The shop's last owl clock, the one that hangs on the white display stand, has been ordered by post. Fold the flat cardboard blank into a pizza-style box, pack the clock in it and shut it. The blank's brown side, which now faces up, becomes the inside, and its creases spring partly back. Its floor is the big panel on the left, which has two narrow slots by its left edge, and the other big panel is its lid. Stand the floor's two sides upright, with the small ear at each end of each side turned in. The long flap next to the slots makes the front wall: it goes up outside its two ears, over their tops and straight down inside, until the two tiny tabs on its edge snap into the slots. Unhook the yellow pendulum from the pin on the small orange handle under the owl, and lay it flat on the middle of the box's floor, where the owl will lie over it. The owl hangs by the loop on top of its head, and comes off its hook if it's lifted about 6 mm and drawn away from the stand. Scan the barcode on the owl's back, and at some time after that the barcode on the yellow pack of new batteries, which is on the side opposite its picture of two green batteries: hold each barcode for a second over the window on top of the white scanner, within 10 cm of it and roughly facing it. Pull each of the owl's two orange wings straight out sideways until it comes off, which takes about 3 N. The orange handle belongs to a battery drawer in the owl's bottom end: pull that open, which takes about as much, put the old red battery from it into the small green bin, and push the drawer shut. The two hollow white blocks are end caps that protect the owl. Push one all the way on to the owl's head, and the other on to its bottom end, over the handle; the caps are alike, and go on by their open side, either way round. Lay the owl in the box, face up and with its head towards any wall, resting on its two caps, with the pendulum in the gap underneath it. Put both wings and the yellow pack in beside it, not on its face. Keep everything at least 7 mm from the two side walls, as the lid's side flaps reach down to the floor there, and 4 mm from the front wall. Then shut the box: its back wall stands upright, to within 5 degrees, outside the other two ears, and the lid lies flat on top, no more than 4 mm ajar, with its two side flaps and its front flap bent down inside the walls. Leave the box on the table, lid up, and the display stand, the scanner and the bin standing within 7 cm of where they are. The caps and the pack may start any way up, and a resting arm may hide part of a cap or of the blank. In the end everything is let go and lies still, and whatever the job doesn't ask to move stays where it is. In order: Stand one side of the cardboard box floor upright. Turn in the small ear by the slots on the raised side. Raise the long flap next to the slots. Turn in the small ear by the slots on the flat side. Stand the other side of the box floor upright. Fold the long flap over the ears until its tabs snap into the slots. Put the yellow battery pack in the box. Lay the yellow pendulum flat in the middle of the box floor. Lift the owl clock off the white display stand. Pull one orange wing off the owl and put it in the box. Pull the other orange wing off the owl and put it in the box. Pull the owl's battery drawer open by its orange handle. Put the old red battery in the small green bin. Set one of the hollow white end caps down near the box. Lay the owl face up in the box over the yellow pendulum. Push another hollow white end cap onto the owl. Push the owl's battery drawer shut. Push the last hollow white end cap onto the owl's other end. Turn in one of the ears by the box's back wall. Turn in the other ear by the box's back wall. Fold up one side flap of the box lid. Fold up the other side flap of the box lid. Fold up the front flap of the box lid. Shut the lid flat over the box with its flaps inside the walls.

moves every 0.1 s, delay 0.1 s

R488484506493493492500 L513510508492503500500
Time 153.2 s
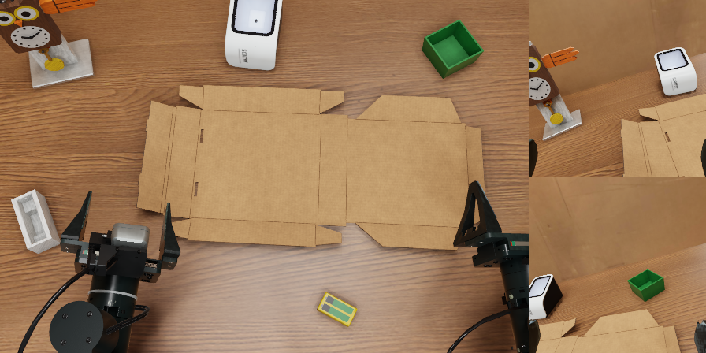C571 R569676306494503600595531505094 L448680302507506600595528491095

R477469511487486483500 L526519516483506499500
R465456524483478475500 L536533524474507499494
R455452532485471471500 L537530528472505500494
R450464541486468471500 L538529530472504500493
R448473544488466472500 L539529531472504499500
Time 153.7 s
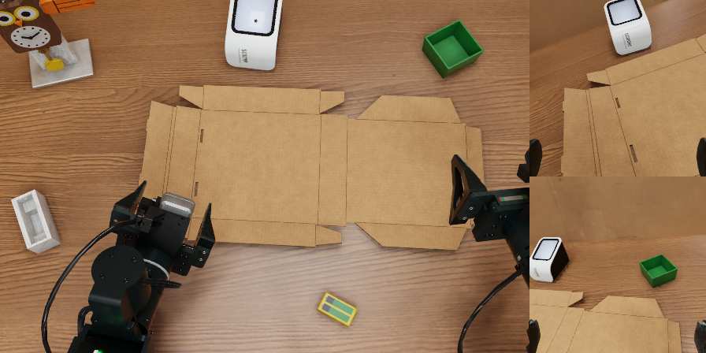C571 R560666315479532592598513518094 L463696309521541589592522469089

R448484546490465475500 L541527533473504498495
R447491547492465477500 L544528533473505497500
R446502546494465481500 L542522530477506496500
R445504545496465484500 L539518526480506495500
R446513541496466486500 L528506518490505495500
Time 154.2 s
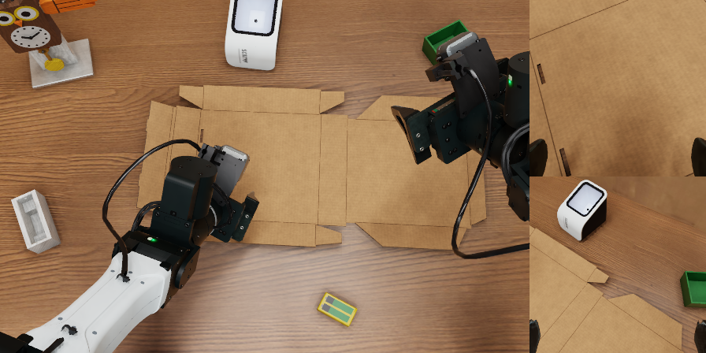C571 R539667338458563565581494558094 L478715319524578557589505455083

R445519538496466488500 L519497513497503495500
R446526534497467491500 L512492507501502496500
R446531531497468493500 L510492507501502497500
R447538525497469494500 L508493506501502498500
R447541521497469496500 L508493507502502498500
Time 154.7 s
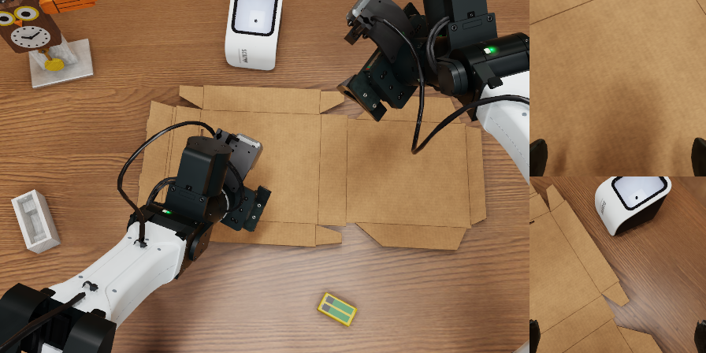C571 R521681353448576539554494584094 L482715321528580554588501453083

R449545515497470497500 L506494505
R450548512497471498500 L504497503
R452551506496472500500 L502498502
R453553502496472501500 L501498502
R460549497497475502500
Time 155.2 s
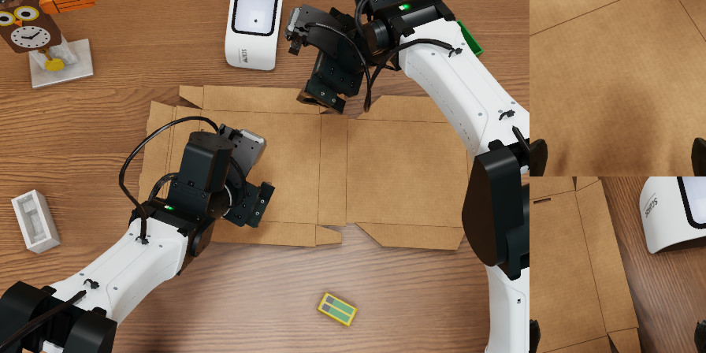C571 R505703359445582513524501597094 L483714322529579554588500452083

R464543495498478503500
R475524494499485503500
R482508496501490504500
R487499496501494504500
R489497497501495504500
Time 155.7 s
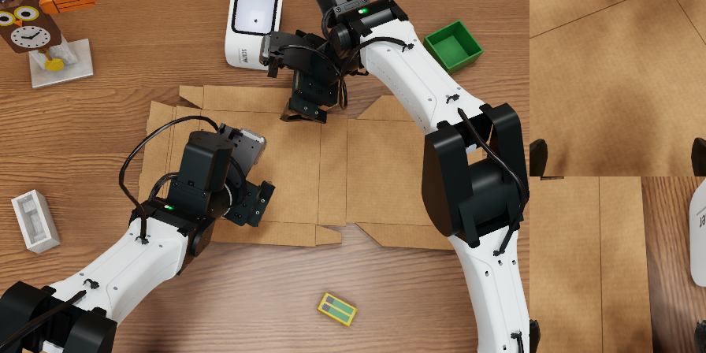C571 R499715359444583502509504600094 L483714322529578555588500452083

R489498497500496503500
R490498497500496503500
R491501496500497502500
R494505495499497501500
R497506496
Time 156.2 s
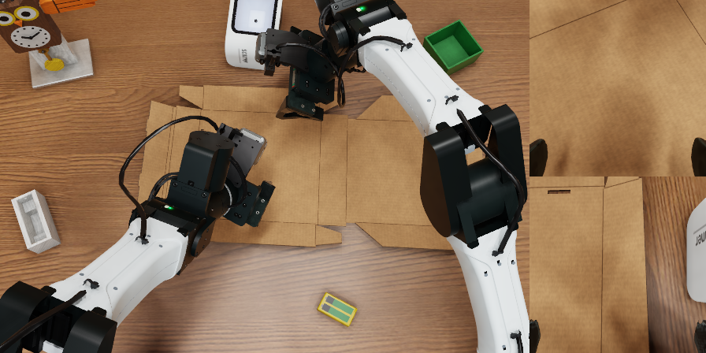C571 R496713358441581501505502600094 L483714322529578555588500452083

R500505498
R501502500
hold
hold
R500506499 L500509500
R499512498 L500518500
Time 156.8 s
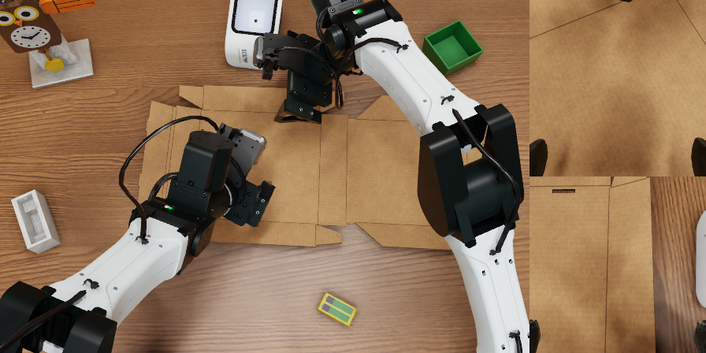C571 R496714358441581500504503600094 L484714323530577556588500452083

R499512497 L499519496
R500514495 L497525489495499502500
R499514496 L496526488496499502500
R499516495 L496528487495499502500
R500514494 L494525486495499502500
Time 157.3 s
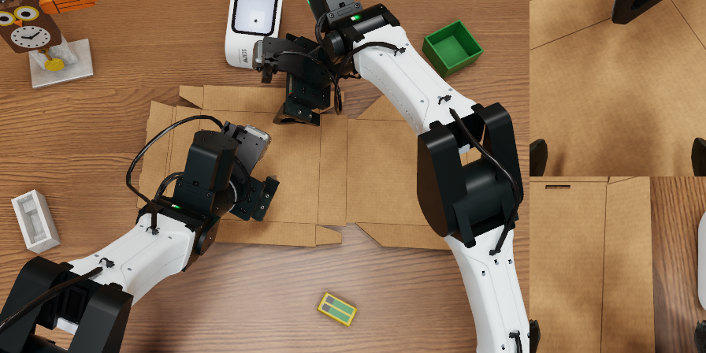C571 R495717358441580501504501600094 L485717326531576558588501452083

R500514494497501499500 L494522487495499502500
R500513495 L495520488496499502500
R500513496 L494521488496499502500
R499513495 L494522487496499502500
R499513495 L494522487496499502500
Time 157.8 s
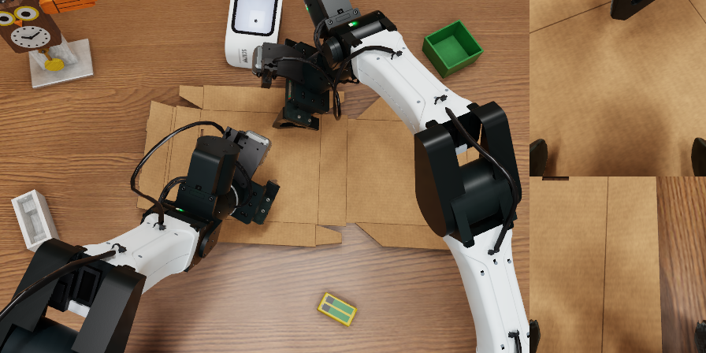C571 R495720358441580501504501600094 L485722326531576558588500452083

R499511495 L494520487495499502500
R500510495 L494517487495499502500
R501508496 L495513488496499502500
R501507496 L494512488496499502500
R501506497 L494512488496499502500
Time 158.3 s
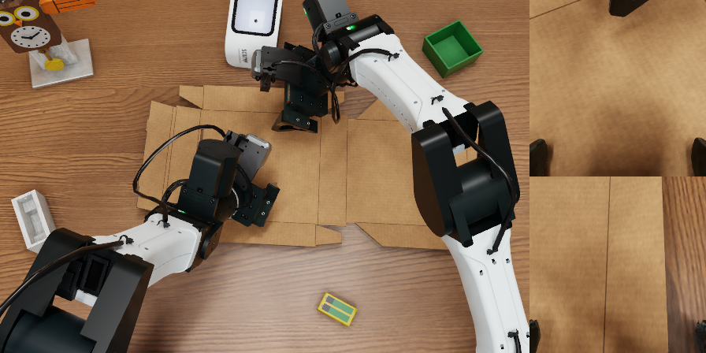C571 R494722357441580501503502600094 L485724325531576557588500452083

R501506497 L494512488496499502500
R501505497 L496509490497499501500
R501504498 L497507493
R500502499 L497507493
L497506493
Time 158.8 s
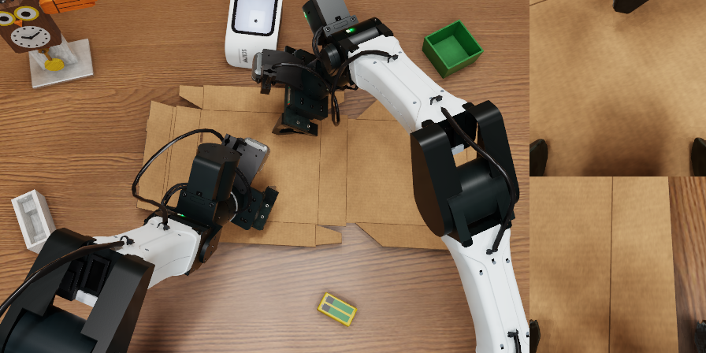C571 R495723356441581500505504600094 L485725324531577556589499453083

L497506494
L497506494498501502500
R501500501501499500482 L497506494498501502500
R500500500501499500481 L497506494498501502500
R500500500500500500476 L497506494
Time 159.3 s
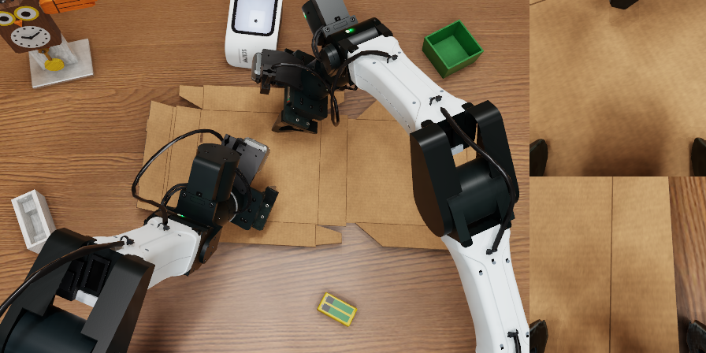C571 R494723356441581500505504600076 L485725324531577556589499454083

R500501500500500499485 L497506494
R500499499500500500491 L498506494498501502500
R500497498 L498506494498501502500
R500494497499499500493 L497506494498501502500
R500491496499499500494 L497506494498501502500
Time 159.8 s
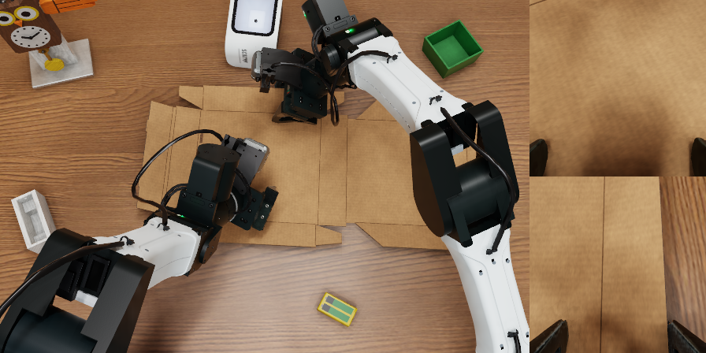C571 R494723358441581502505501600059 L485725324531577556589499454083

R500487496499499500487 L497506495498501502500
R499483496498499501489 L498505495
R499482494498499501482 L497506496
R498483492498499501487 L498505496
R498486488498499501484 L497505496
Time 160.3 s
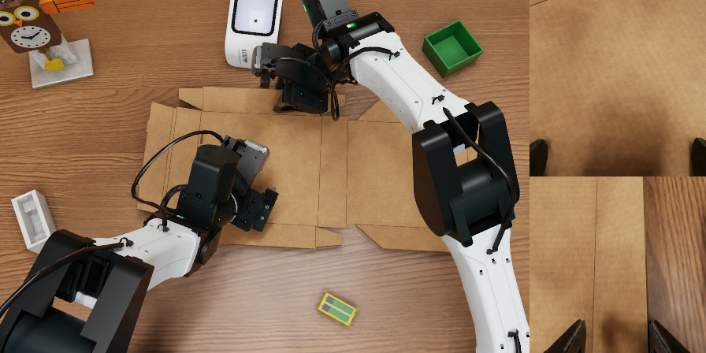C571 R495721359442581503506501600036 L485725323531577556588499453083

R497489485498498501489 L497506496
R497493482497498501486 L498505497
R497498482497498501491 L497506496
R496496485497498501500 L497506496
R494488491 L497506496
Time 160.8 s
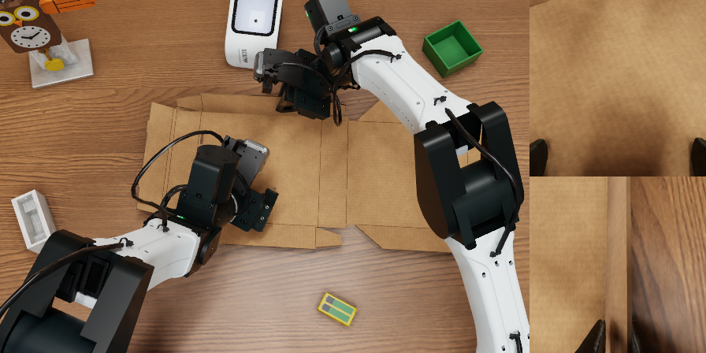C571 R496722355443582500505504600014 L485725323531577556588499453083

R494483496 L497506496
R494482497502499503500 L497506496
R494483497502499502500 L497506496
R495482497 L497506496
R495481500502500502500 L497505496
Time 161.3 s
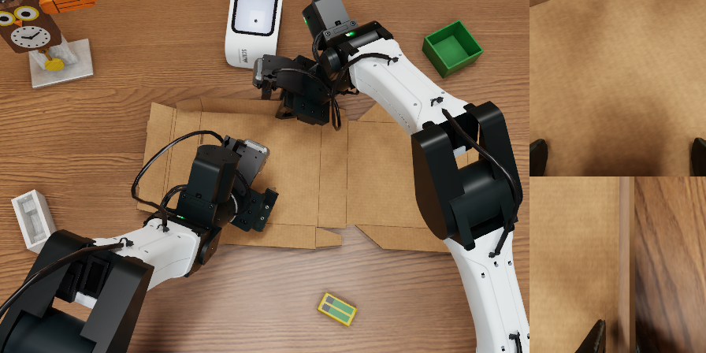C571 R495723353443582498505505600014 L485725323531577556588499453083

R496482502503500503500 L497506496
R497484502503500502500 L497505496
R499490501 L497506496
R500497501 L497506496
R501502501 L497506496
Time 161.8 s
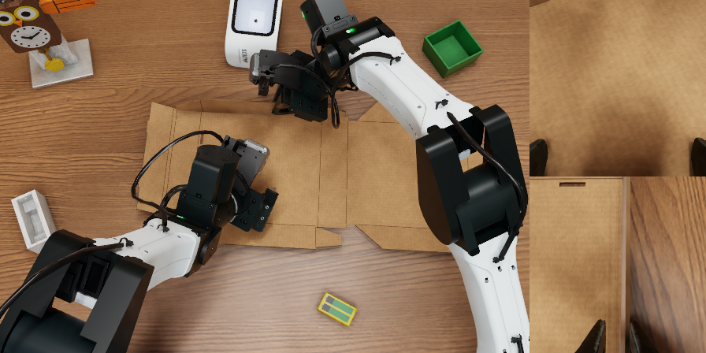C571 R494718353441581500504503600014 L485725323531577556588499453083

R501503501 L497506496
R501503501 L497506496
R501503501 L497506496
R501503501 L497506496
R501503501 L497506496
R501503501 L497506496
R501503501 L497506496
R501503501 L497506496
R501502501 L497506496
R501502501 L497506496
R501502501 L497506496
R501502501 L497506496
R501502501 L497506496
R500502501500500500486 L497506496
R500502501500500500486 L497506496
R501503500 L497505496
R500502499 L497506496
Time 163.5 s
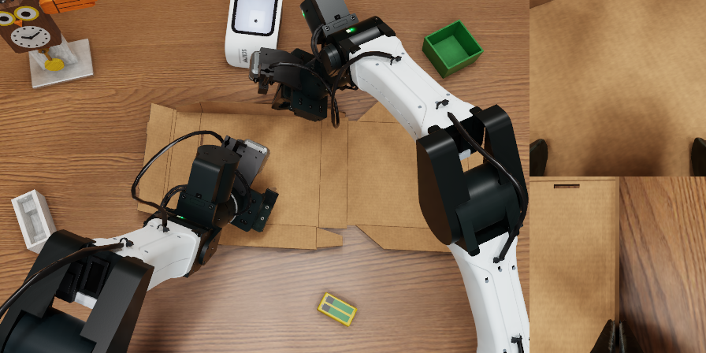C571 R494718354441581501505503600003 L485725323531577556588499453083

R500502499 L497505497
R500504502 L496491497
R500505504 L495476498499499502500
R500505504 L496473502
R501506504 L498461515504498498495
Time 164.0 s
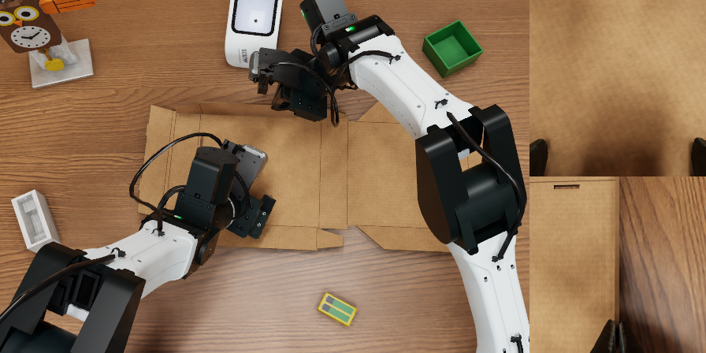C571 R494718354441581499504504600003 L482725318528582550588499453083

R502506504 L498448525505498495495
R502506504 L493445541506497491480
R503506504 L488448554506496487482
R503506504 L487459550504498487492
R503506503 L487470547501500487482
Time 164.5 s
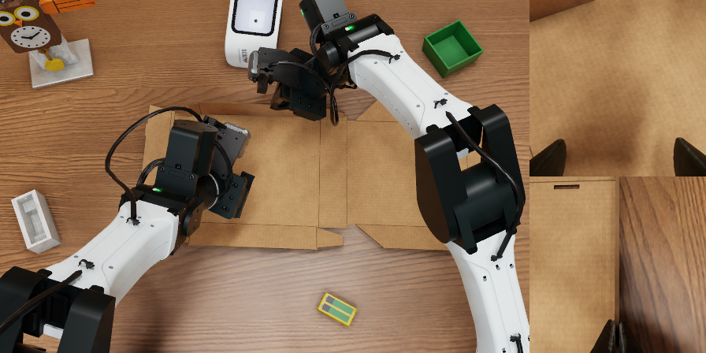C571 R493718354441581499504504600003 L476715326528584547591492460062

R502506502 L486475546499500487482
R501506501 L484475549499500487491
R501506501 L484473550500499486483
R501506501 L482472551500499486483
R501506501 L481472550501499486491
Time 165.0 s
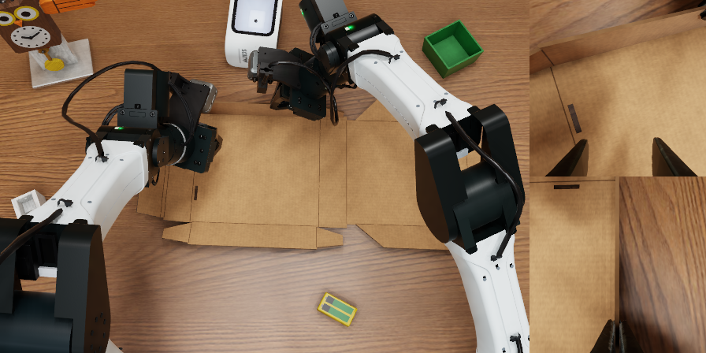C571 R493718354441580499504504600003 L467714339536585537591476467028

R502506501 L480471551501499486482
R502506501 L479472551501498487483
R501506500 L478472551501498487492
R501506500 L479480547502498488490
R502506500 L481487544503498489490
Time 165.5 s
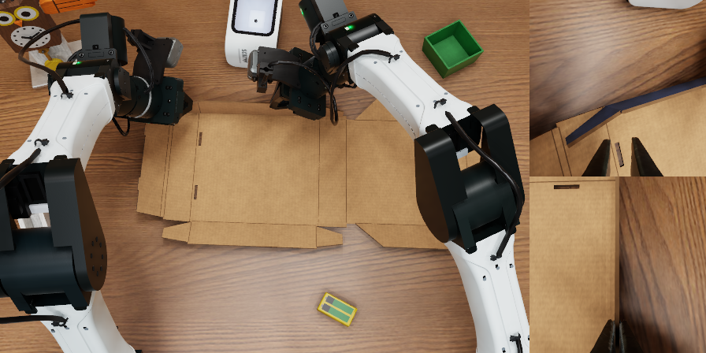C571 R493718354441580499504503600003 L458711354546584531589460476000

R502506500 L488488532505499491500
R502506500 L494494522506500494500
R501506500 L498497516507501495500
R501506500 L498500516507501496500
R501506500 L498500512505501497500
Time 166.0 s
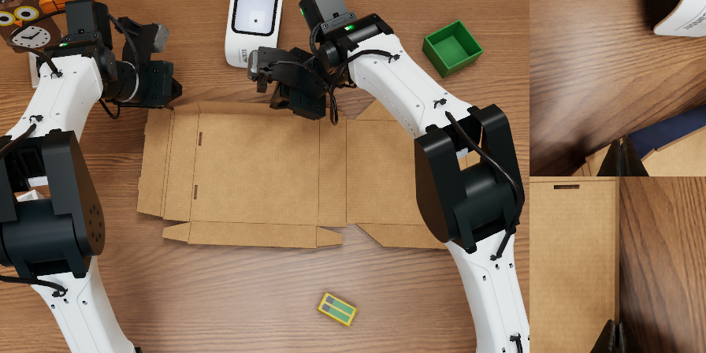C571 R493718354441580500504503600003 L456715360550581531587456477000

R502506500 L498501509504500497500
R502506499 L498500508505500497500
R502506499 L498501507504500497500
R501506499 L498502506503500497500
R502506499 L498502507504500497500
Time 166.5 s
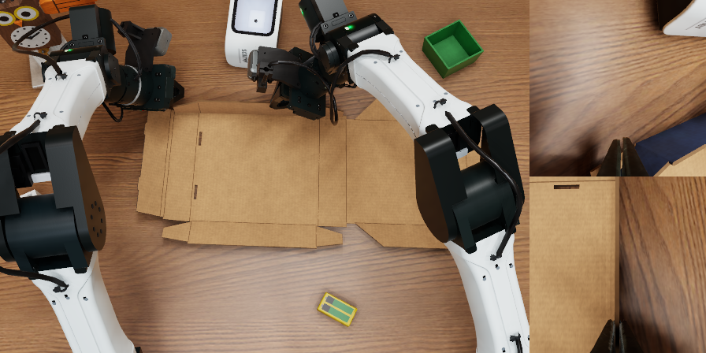C571 R493718354441580500504503600003 L456718360550581531587455477000

R502506499 L498502507504500497500
R502506499 L499500507504500497500
R502506499 L498497507504500497500
R502506499 L498495507503500497500
R502506499 L498494507503500497500
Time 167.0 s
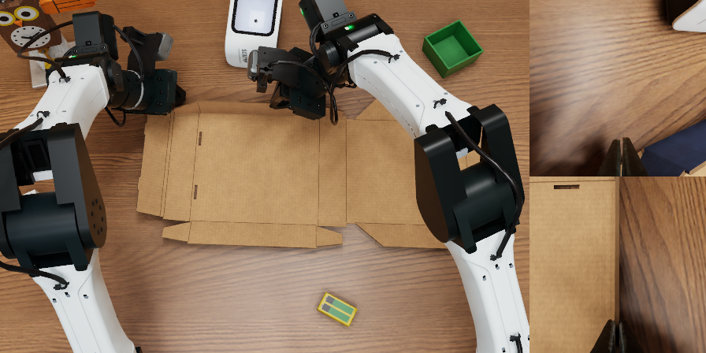C571 R493718354441580500504503600003 L456721360550581532586456477000

R502506499 L498494508503500498500
R502506499 L498493508503500498500
R502506499 L498493508503500498500
R502506499 L497492508504500498500
R502506499 L497492508504500499500
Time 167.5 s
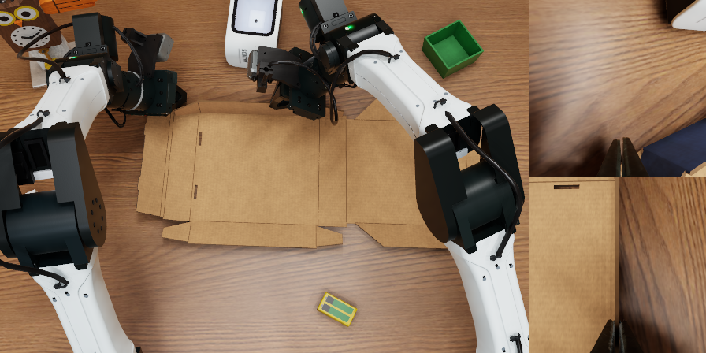C571 R493718354441580500504503600003 L456721360552579532585454477000

R502506499 L498493506
R502506499 L499495504
R502506499 L500497503
R502506499 L500498502
R502506499
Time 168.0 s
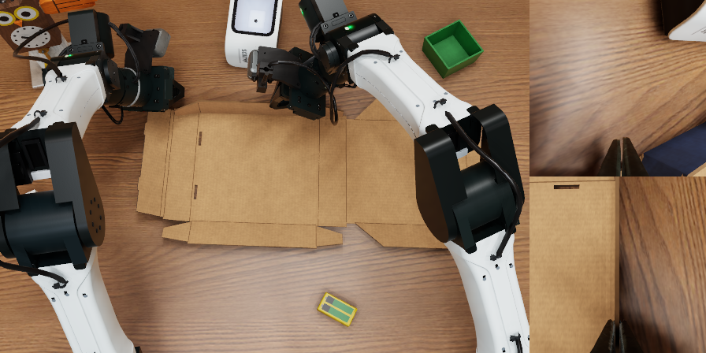C571 R493718354441580500504503600003 L455720362552578534585454475000

R501506499
R502506499
R502506499 L499498492
R502506499 L499496484500498501500
R502506499 L500497475
R502506499 L500494470
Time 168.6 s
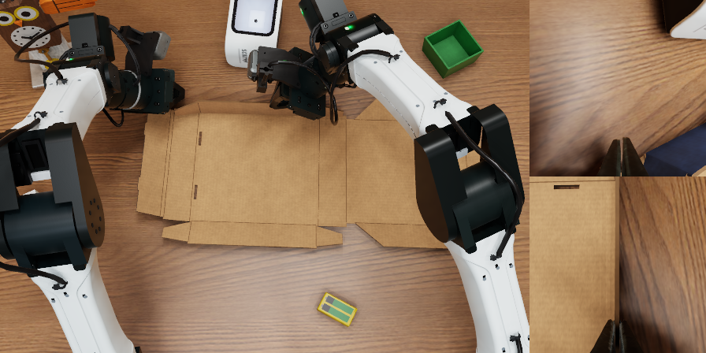C571 R493718354441580500504503600003 L456722359552578533585454475000

R502506499 L503491473
R502506499 L507493474
R502506499 L513495476
R502506499 L517496478
R502506499 L515496484
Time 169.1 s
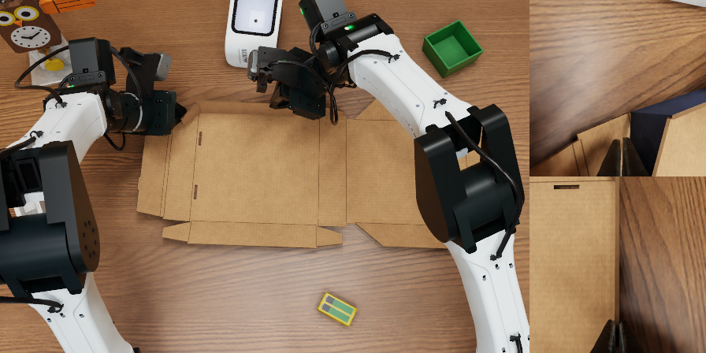C571 R493718354441580500504503600003 L458721351552578536586454476000

R502506499 L511495489
R502506499 L497480492
R502506499 L486464492
R501506499 L481457491499498505514
R502506499 L477454495503497510511
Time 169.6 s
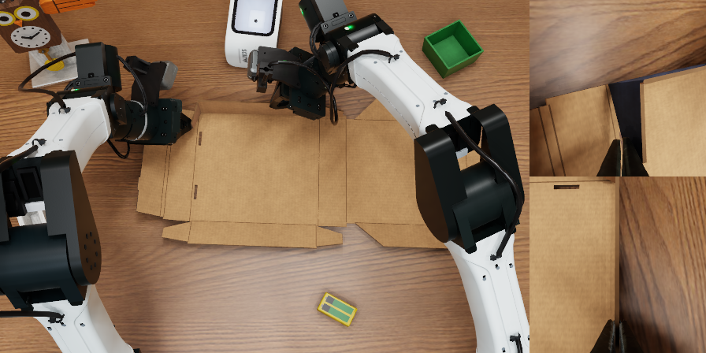C571 R493718354441580500504503600003 L458718346552580530585452479002

R502506499 L481466490502496514525
R502506499 L484480484499496517517
R502506499 L485490480496494519527
R502506499 L486497474494493521519
R502506499 L489500470493493522526
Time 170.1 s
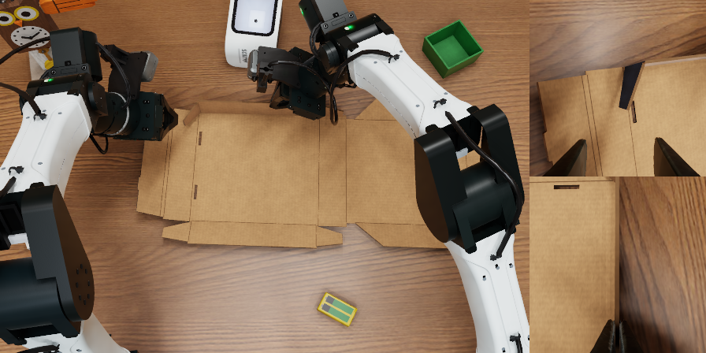C571 R493718354440580500504503600003 L452708343538587531593466483042

R502506499 L489502467492492522518
R502506499 L488504469492492521526
R502506499 L487505470493492520518
R502506499 L489509472494492518517
R502506499 L490513473494493516509
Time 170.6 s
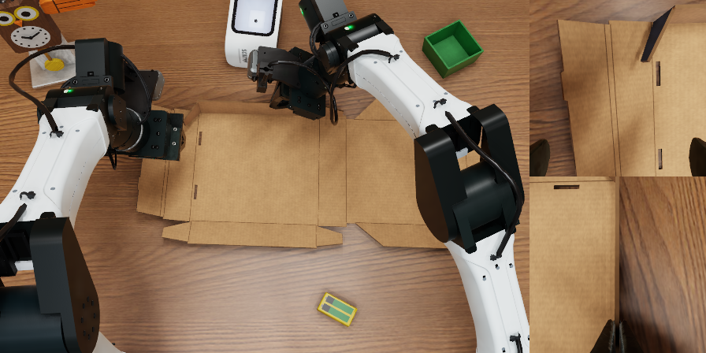C571 R493718354440580500504503600003 L449709333513596524599489491085

R502506499 L493518477496494512505
R502506499 L495520483498495509500
R502506499 L497518485499496507500
R502506499 L498513487498497505500
R502506499 L498512487498497504500
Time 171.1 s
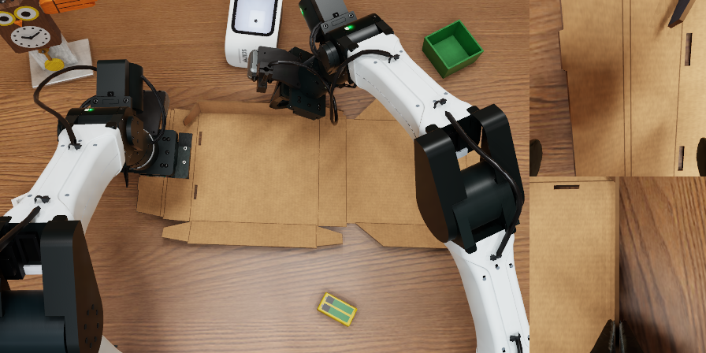C571 R493718354440580500504503600003 L449716329505597523600496494090

R502506499 L499513489498498504500
R502506499 L500514487497498503500
R502506499 L500515487497498503500
R502506499 L500516487497498503500
R502506499 L500517486496498503500
